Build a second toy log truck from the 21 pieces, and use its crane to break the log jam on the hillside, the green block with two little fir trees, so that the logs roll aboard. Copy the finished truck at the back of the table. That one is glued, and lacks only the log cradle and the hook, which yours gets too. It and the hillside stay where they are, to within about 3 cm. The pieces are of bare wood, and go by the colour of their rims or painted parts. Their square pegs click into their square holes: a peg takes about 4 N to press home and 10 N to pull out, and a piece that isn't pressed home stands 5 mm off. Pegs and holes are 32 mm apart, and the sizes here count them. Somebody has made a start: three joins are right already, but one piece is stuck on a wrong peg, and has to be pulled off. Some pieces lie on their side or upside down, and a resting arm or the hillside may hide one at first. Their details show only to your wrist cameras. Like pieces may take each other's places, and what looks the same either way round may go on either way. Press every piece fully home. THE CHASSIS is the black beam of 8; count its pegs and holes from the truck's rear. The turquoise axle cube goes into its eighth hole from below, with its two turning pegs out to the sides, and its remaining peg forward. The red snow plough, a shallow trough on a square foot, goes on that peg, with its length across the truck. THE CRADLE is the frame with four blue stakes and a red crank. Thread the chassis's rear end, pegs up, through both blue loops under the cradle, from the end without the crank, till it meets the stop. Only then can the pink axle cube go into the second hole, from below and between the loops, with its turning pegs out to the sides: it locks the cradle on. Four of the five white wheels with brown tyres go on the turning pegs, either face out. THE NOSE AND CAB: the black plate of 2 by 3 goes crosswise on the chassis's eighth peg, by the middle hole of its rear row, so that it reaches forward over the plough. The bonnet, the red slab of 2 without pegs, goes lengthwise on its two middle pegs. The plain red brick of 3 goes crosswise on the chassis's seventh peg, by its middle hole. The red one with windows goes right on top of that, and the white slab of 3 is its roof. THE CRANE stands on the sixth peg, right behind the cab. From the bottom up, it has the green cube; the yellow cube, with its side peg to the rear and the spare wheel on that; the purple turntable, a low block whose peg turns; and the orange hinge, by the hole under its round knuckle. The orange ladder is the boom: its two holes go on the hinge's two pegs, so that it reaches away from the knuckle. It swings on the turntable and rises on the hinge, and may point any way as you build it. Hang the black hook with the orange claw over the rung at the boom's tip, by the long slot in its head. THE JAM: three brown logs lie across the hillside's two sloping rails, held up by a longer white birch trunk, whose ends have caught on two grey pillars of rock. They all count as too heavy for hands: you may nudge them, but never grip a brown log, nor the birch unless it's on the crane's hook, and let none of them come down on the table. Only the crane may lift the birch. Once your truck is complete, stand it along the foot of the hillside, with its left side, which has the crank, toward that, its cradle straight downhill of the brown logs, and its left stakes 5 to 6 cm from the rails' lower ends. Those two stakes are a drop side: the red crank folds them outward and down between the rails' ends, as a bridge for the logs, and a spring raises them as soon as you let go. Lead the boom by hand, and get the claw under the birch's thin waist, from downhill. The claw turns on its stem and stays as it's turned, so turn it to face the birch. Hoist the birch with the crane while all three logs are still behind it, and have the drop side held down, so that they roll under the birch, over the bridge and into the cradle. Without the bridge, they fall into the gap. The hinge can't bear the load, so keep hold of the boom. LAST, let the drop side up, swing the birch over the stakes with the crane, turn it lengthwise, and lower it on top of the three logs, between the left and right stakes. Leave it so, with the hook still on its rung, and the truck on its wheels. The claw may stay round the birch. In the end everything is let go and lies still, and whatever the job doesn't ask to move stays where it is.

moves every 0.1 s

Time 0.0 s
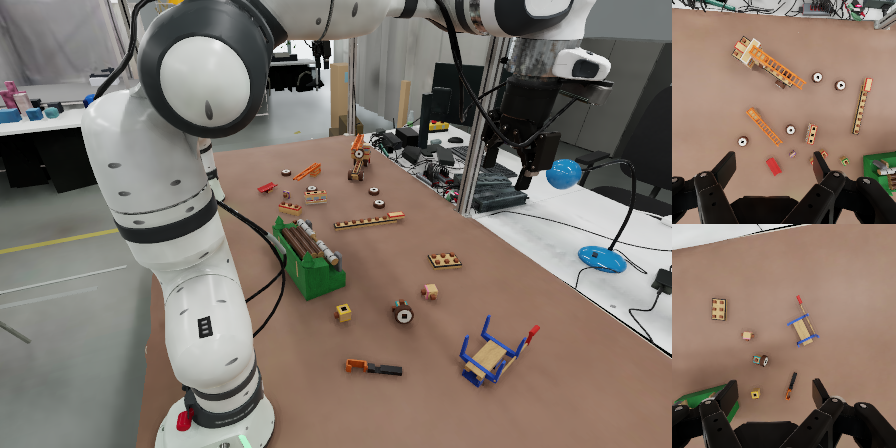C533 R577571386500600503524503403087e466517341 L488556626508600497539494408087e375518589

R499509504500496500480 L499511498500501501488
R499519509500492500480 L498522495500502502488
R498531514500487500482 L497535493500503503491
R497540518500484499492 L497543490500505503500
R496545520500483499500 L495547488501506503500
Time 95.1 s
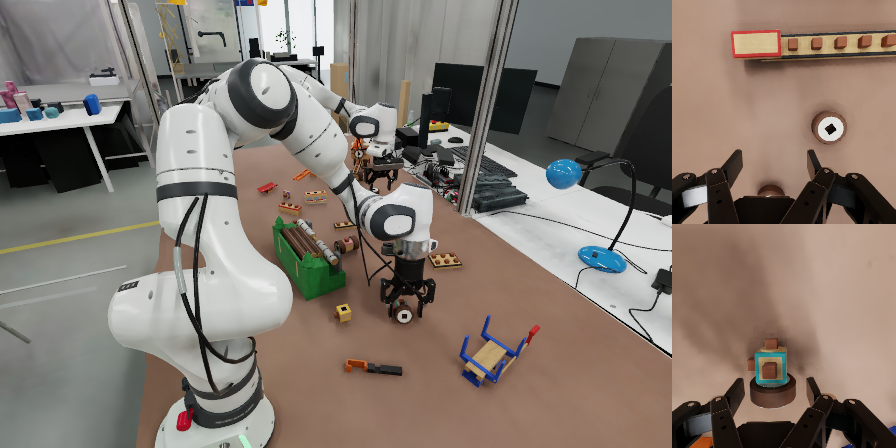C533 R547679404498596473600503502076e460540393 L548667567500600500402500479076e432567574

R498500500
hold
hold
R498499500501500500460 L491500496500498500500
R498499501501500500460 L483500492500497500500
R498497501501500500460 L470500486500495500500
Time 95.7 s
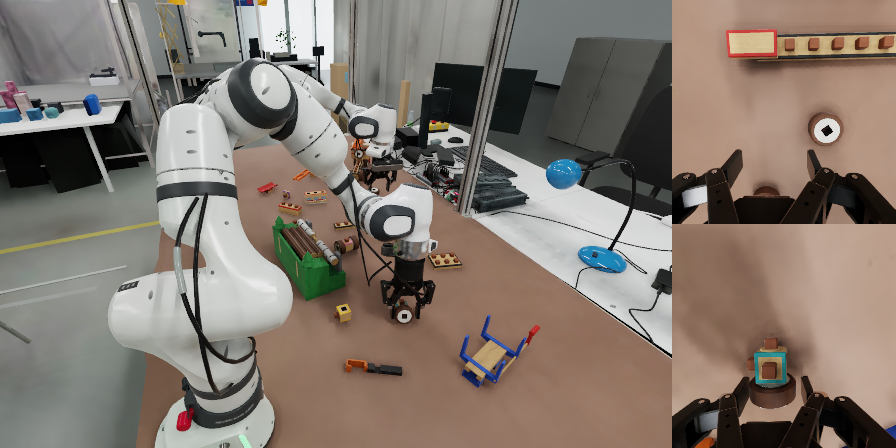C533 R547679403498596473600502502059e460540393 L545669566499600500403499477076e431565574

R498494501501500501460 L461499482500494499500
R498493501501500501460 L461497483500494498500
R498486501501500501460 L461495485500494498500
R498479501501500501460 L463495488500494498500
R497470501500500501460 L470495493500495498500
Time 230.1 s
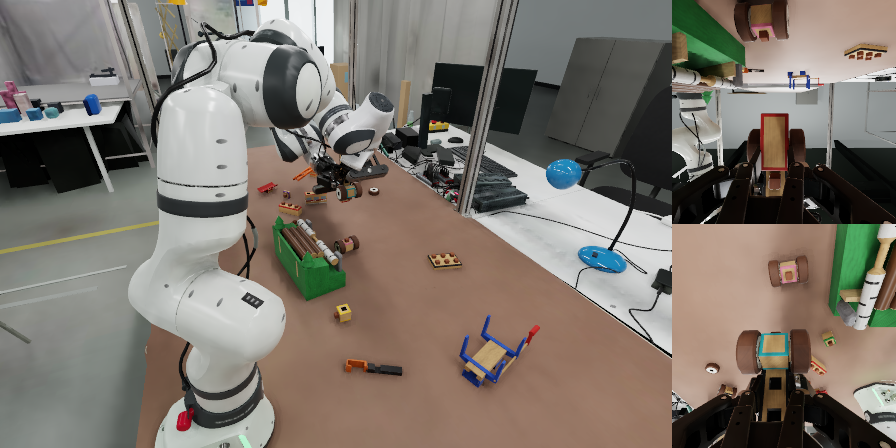C533 R508624503478582552408500461032e469526372 L508631503539506408592500539031e410536587

R503500495497503498490 L497501508
R503500495496502497490 L497501509
R503501495495500497490 L497502510
R504501496496498498490 L497503511
R505502496498497500490 L498503512
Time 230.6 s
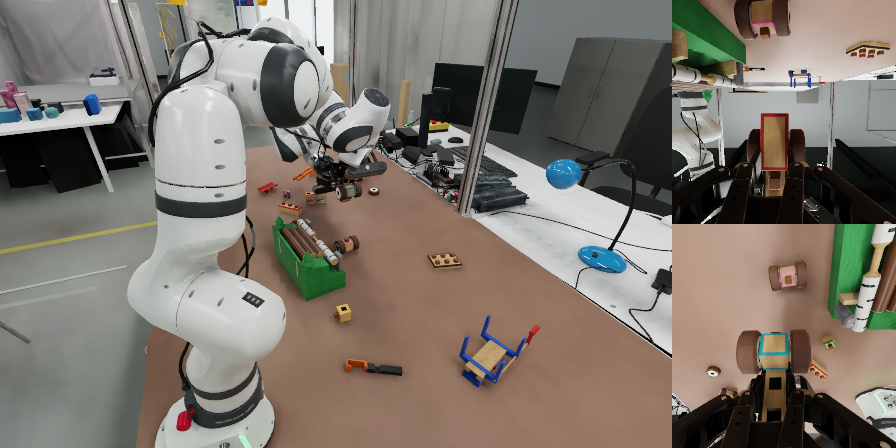C533 R508623502480584550408501461032e468525372 L508631502539505408592500539031e410536587

R505502496499496501490 L498503513
R506502495501496502490 L498504513502498501490
R506502495503497502490 L498504513502498501490
R506503495504499503490 L498504514502498501490
R506503494504501502490 L498504514502498501490
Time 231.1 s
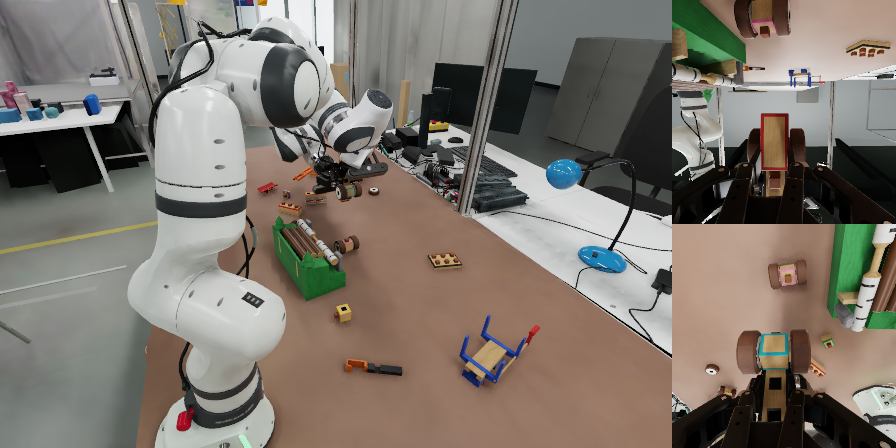C533 R508623502478583551408500460032e469525371 L508631502539505408592500539031e410536588

R505503494502503501490 L497504513502498501490
R505503494501504499490 L497504513502498501490
R505502494499505498490 L497504513502498501490
R505502494496505498490 L497504513502498501490
R504502494494503497490 L497504512
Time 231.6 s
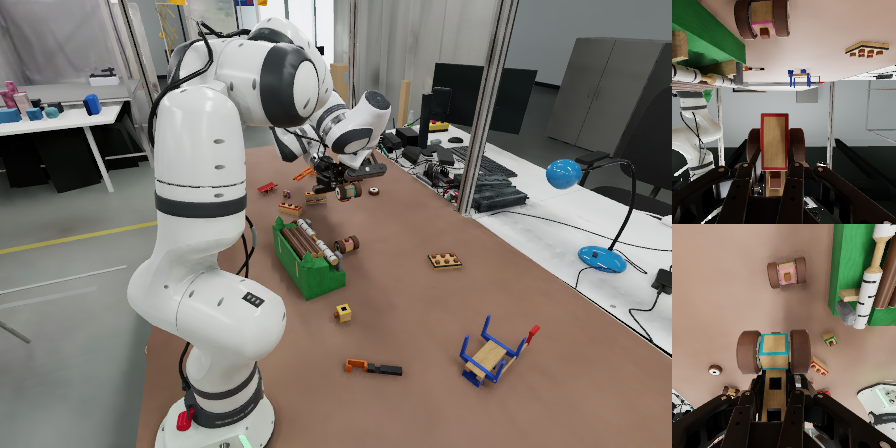C533 R508624502480583551407501463032e468525371 L508631503539505408592500539031e410536588

R505502494493501497490 L497503512
R506501494494499498490 L498503513
R507500495495497499490 L499502513
R507500495497495501490 L499502513502498501490
R507501495499494502490 L499503513502498501490
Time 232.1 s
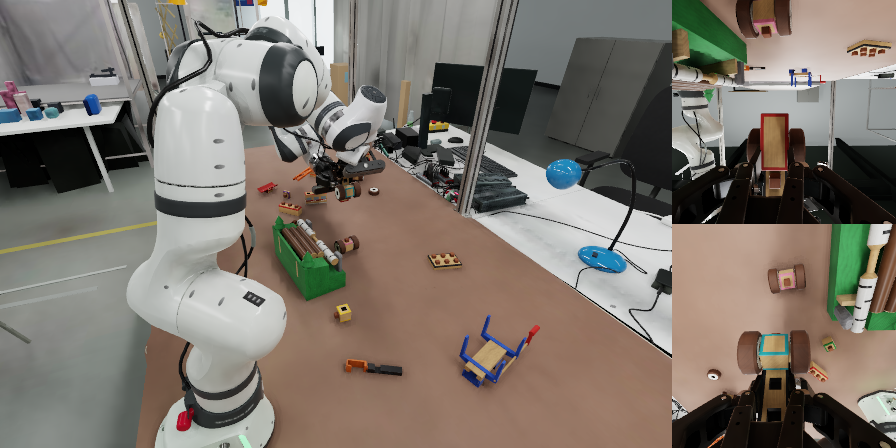C533 R507623502482586548407501462032e468525372 L507631502539504408592500539031e410536588

R508502495501495502490 L499504514502498501490
R508502495503497503490 L499505514502498502490
R508502496503499502490 L499505514502498502490
R507502495502500502490 L499505514502498502490
R506502495501501501490 L499505513502498502490
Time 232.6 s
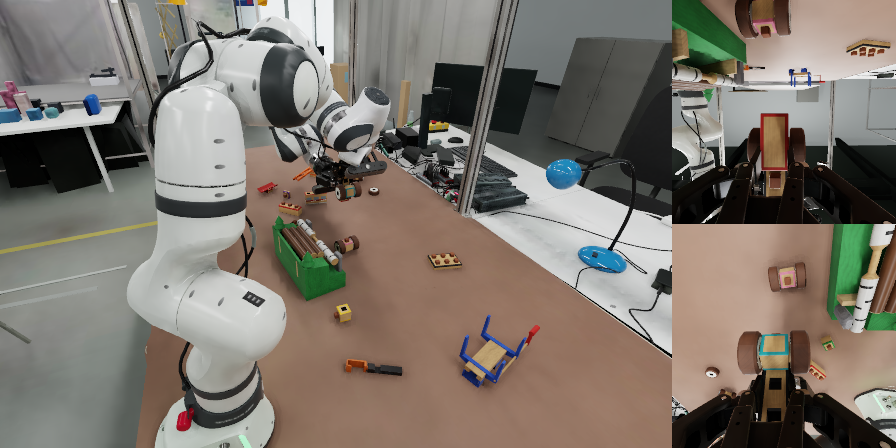C533 R508623502480585549408501460032e468526372 L507631502539504408592500539031e410536588

R506502495 L499505513502498502490
R506502495 L499505513502498502490
R506502495 L499505513502498502490
R506502495 L499505513502498502490
R506502495 L499505513502498502490
R506502495 L499505513502498502490
R506502495 L499505513502498502490
R506502495 L499505513502498502490
R506502495 L499505513502498502490
R506502495 L499505513502498502490
R506502495 L499505513502498502490
R506502495 L499505513502498502490
R506502495 L499505513502498502490
R506502495 L499505513502498502490
R505502496 L499504510
R504502496500501500490 L500503507501499501490
R503502497 L500503504
R502502497 L501502501500500501490
R502502498 L501502498
R502502498 L501502499
R502502498 L501502499
R502502498 L501502499
R502502498 L501502499
R502502498 L501502499
R502502498 L501502499
R502501498 L502501499
R502501498 L502501499
R502500498 L502500499
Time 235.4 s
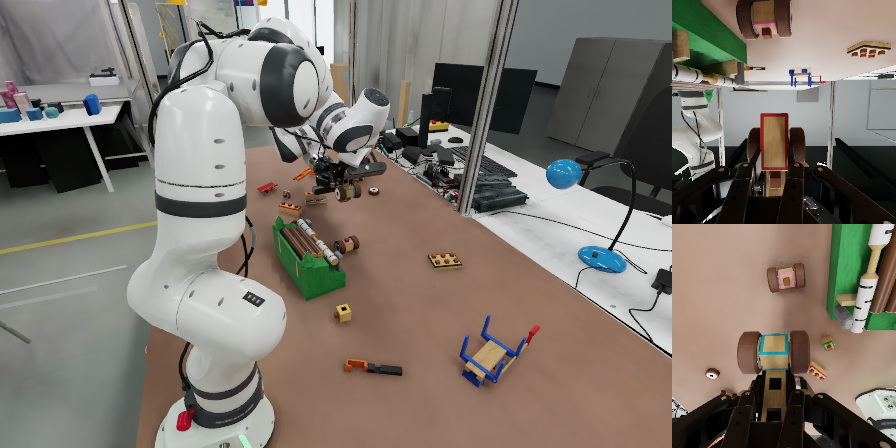C533 R507624501480585549408500461032e468526372 L507631502539504408592501539031e410536588

R502500499
R502500499
R502499499
R502499499
R502500499 L502501499500500500533
R502500499 L501502499500500500533
L501502499500500500533
R499497502 L501502499500500500523
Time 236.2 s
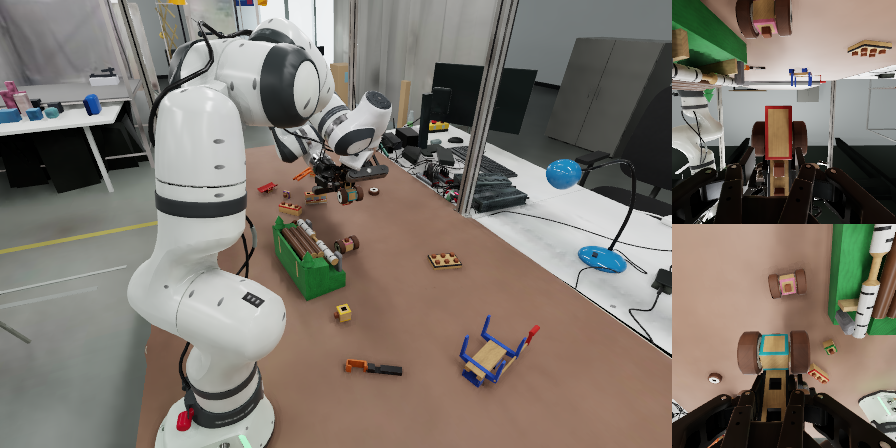C533 R509626499481585548407500463032e469525371 L507631502539504408592500539054e410536588

R495493506 L499502503500500500514
R493492507501497500490 L498502507500500500505
R493492507501497500490 L495502513
R494493507 L492502519
R495495506 L488502523
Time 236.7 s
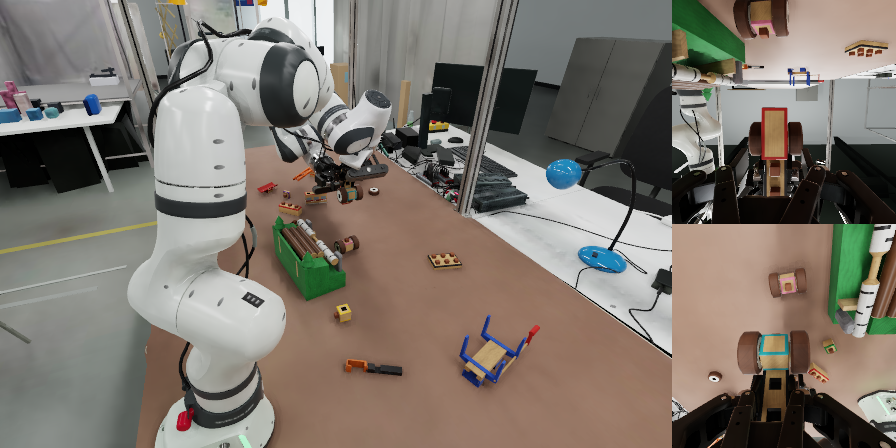C533 R509625500481585549407501463032e468525371 L508631505540503408592501540064e410536588

R496495505 L485501525
R496496505 L483500524
R496496505 L484499520
R496496505 L484499516
R496496505 L485499513502502500500
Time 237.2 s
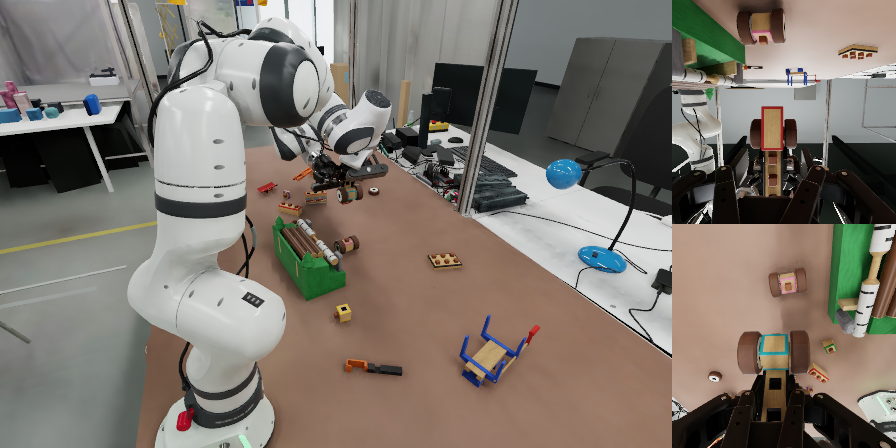C533 R509625500481585549407501462032e468525371 L506631511540502409591501540064e409535590

R496496505 L485499512502502500500
R496496504 L485499513
R497498503 L485500513
R498500502 L487500512
L488500509
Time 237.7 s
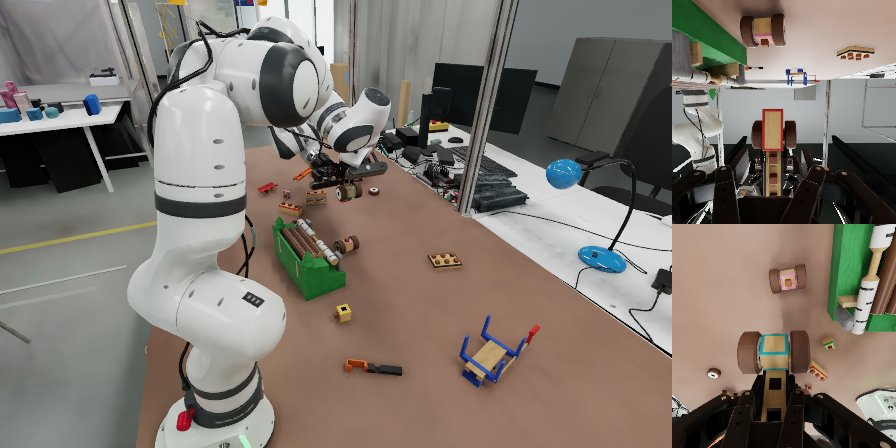C533 R508624501480585549408501461032e468525371 L504631514540503409591501540064e407534591

L489500506
L489500504
L490500503
L490500503
L490500503
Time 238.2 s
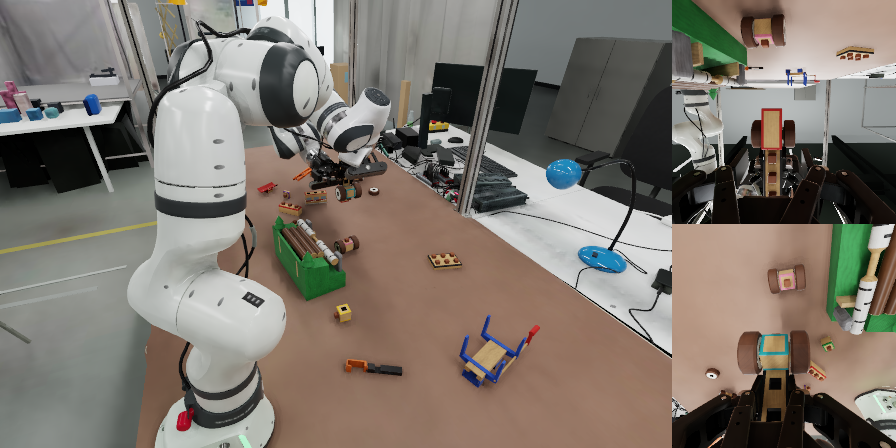C533 R508624501480585549408501461032e468525371 L504631515540502409591501540064e407534591

L490500503
L490500503
R501501501 L492500504
R501501501 L495499503
L497499502
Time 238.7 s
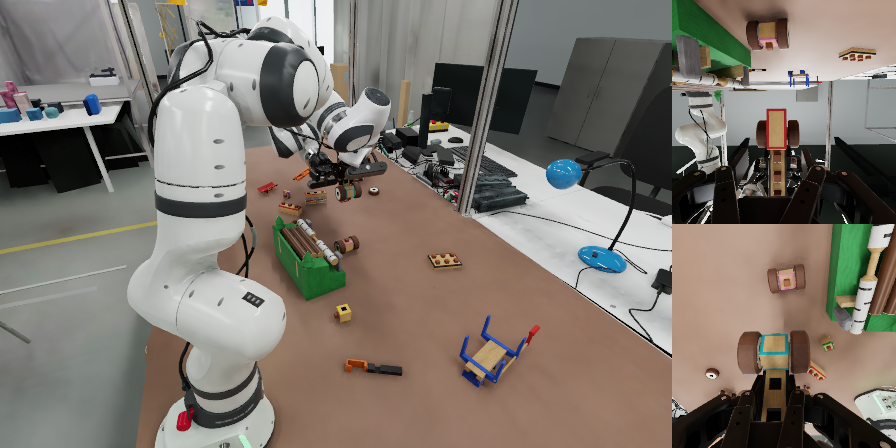C533 R508624501480585549408500461032e468525371 L502631516539504408592500539064e406533591

hold
hold
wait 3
L494503509503502500505
L488507518506505499505
L481511529509507499500
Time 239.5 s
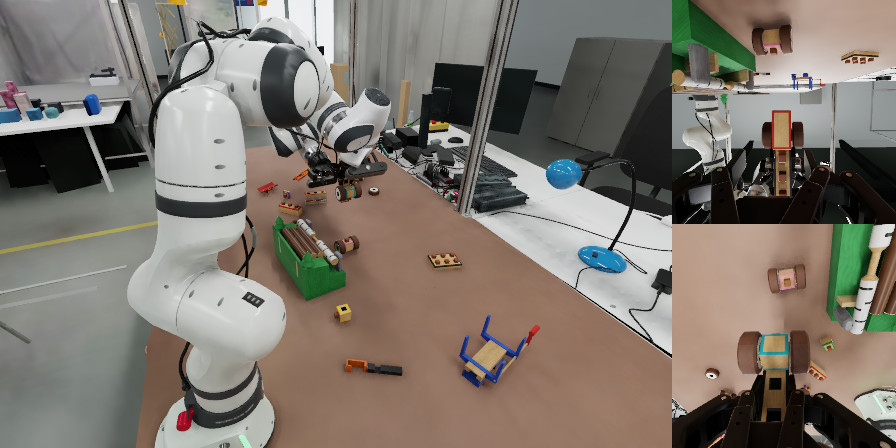C533 R508624501480585549408500461032e468526372 L499632518536507407593498536069e405532592

L477512536511508498500
L474512538512508498500
L472512537512509498500
L471512536512509498500
L471512535512509497500
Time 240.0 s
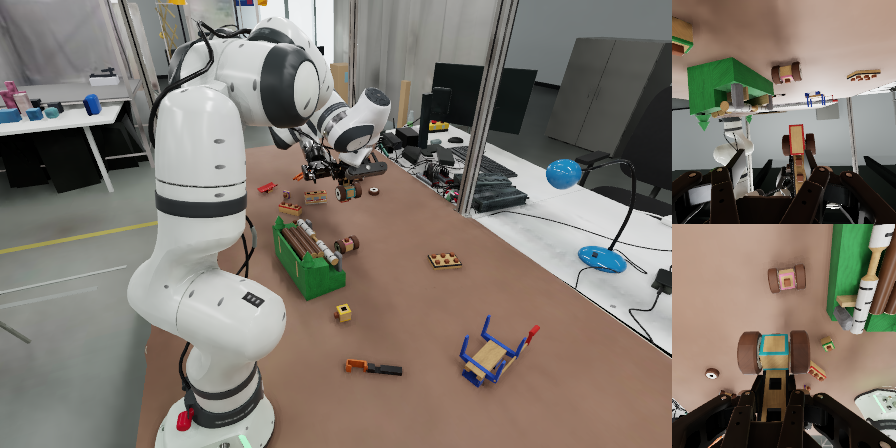C533 R508624501480585549408500461032e468526372 L489638533525521405597492523069e400529594

L472512536513509497500
L472512536513510497500
L473512536513510497500
L473512536512510497500
L474512536512510497500
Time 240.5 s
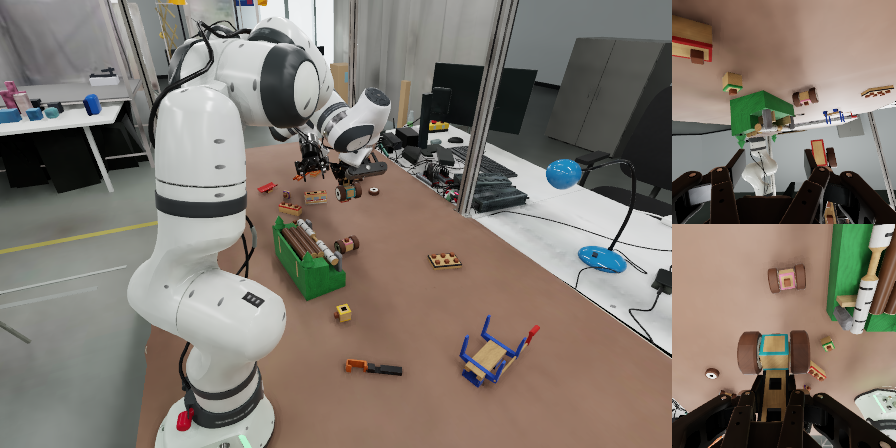C533 R508624501480585549408500461032e468526372 L478644548513536408599487509069e395527596

L474512535512510497500
L474512535512510496500
L474512536512510496500
L474513536512511495500
L474514537512511495500
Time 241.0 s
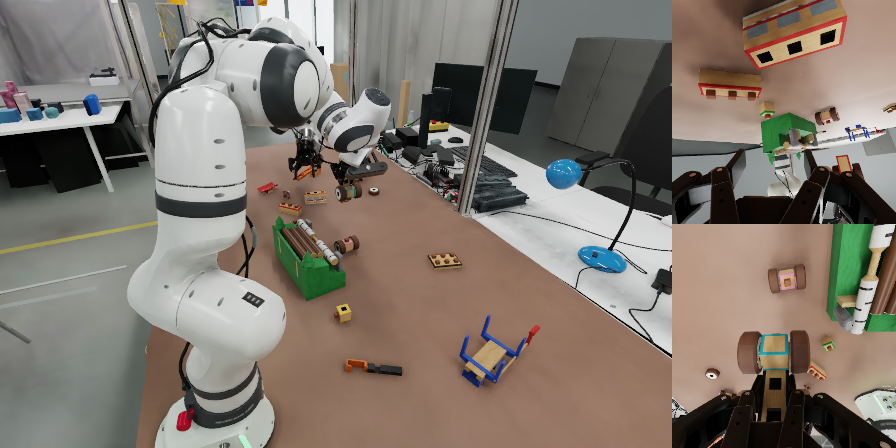C533 R508624501480585549408500461032e468526372 L468648560502549413599486495069e392525597

L475514537512511495500
L476515537513511495500
L476515537513512495500
L477516538513512495500
L478517538513512495500
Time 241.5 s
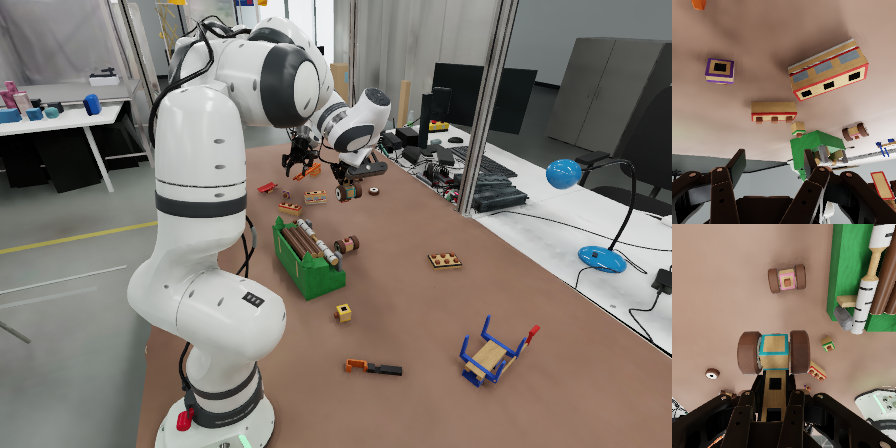C533 R508624501480585549408500461032e468526372 L456653576490562422597487477069e388523597

L479518539513512495500
L479518539513512495500
L479518539513512495500
L479518539513512495500
L478518539513512495500
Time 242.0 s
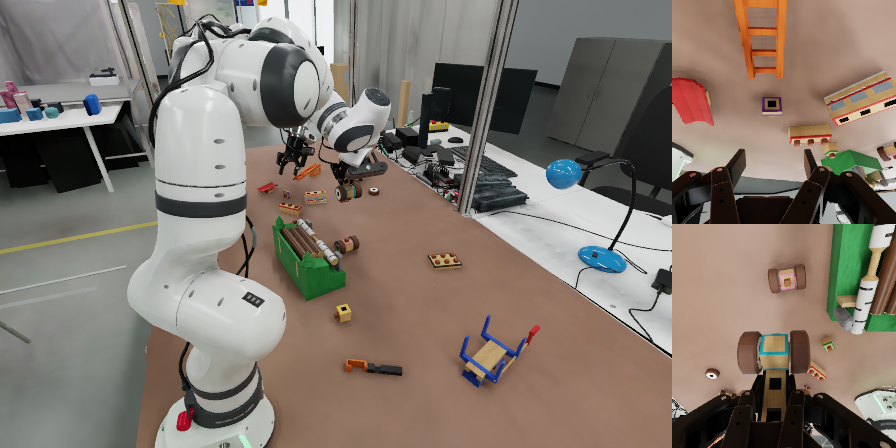C533 R508624501480585549408500461032e468526372 L446658590481572434593491463069e386523598

L479517539512513495500
L479517539512513495500
L480516537511513495500
L483515533510512496500
L487513527508510496500
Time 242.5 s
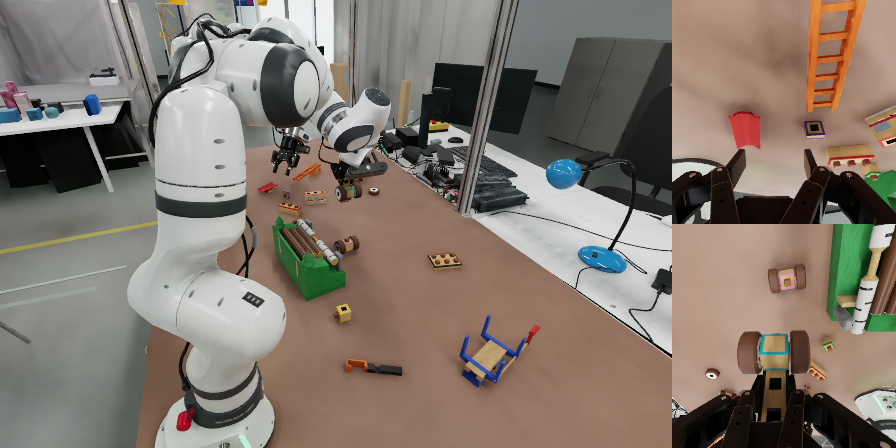C533 R508624501480585549408500461032e468526372 L435664605472581449586498449069e384522598

L491511523507509496500
L495510519506508496500
L497509516505507496500
L499508513504506496500
L500507512503506496500
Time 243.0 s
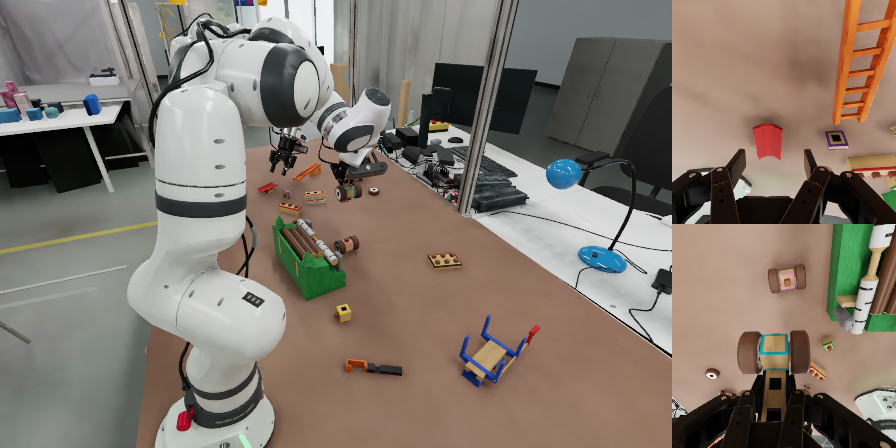C533 R508624501480585549408500461032e468526372 L431666610468584455582501443069e383522598

L502505509502505496500
L502505509502504495500
L502506509502504495500
L501506510503505496500
L502506509502505496500
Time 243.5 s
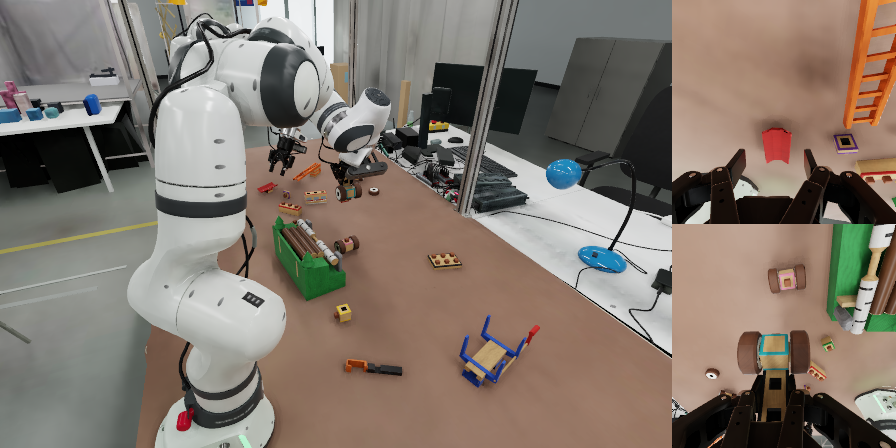C533 R508624501480585549408500461032e468526372 L429667613467585458580502441069e383522598

L504505506502504496500
L506504504501503496500
L506504504501503496500
L507503504501503496500
L507503503501503496500
L507503503501503496500
L507503503501502496500
L507504503501502496500
L507504503501502496500
L507504503501502496500
L507504503501502496500
L507503503501502496500
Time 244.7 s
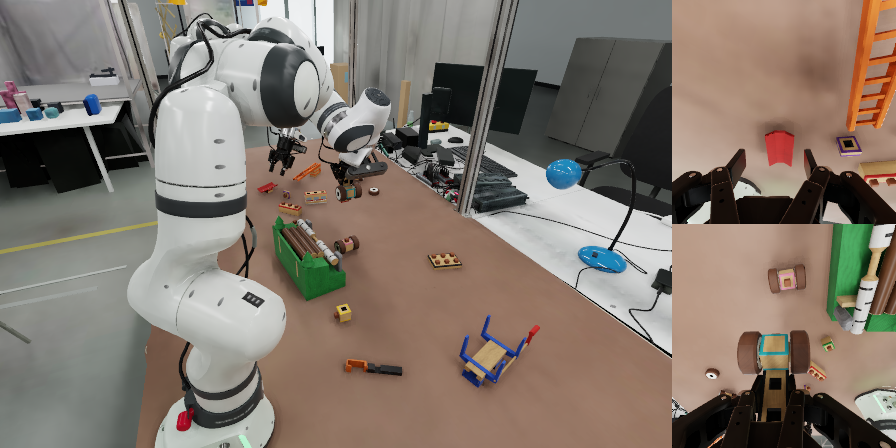C533 R508624501480585549408500461032e468526372 L429668614468586460580502440069e382522598

L505503502500502497500
L504502500
L503501499
L503501499
L503501500
L503501499
L503501499
L503501499
L503501499
L503501499
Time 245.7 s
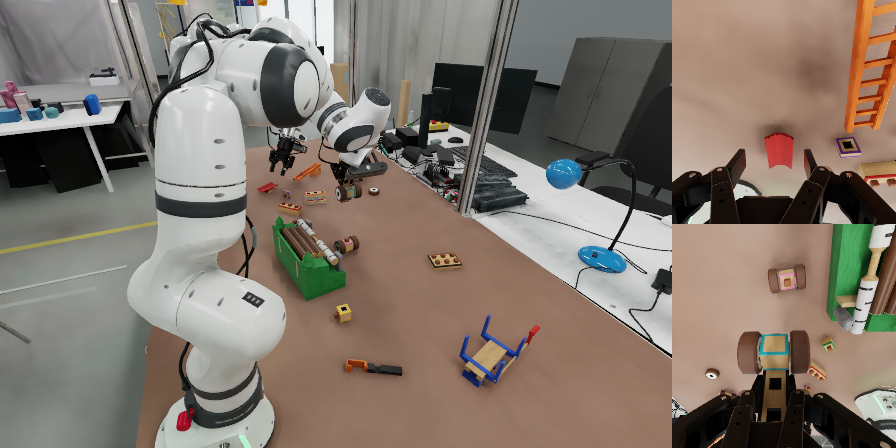C533 R508624501480585549408500461032e468526372 L429668615468586460579501439069e382522598

L503501499
L503501499
L502501499
L502501498
L502501498
L499508495
